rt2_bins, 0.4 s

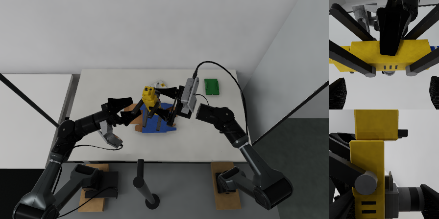R 185 9 449, 28 96 5, 95 -29 14, 65. L 160 87 439, 34 -92 18, 11 -15 -98, 94. Camera -160 -27 1014, 48 1 -88, 3 -100 0

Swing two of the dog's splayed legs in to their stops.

0 128 128 128 128 128 128 130 131 122 129 128 129 128 0
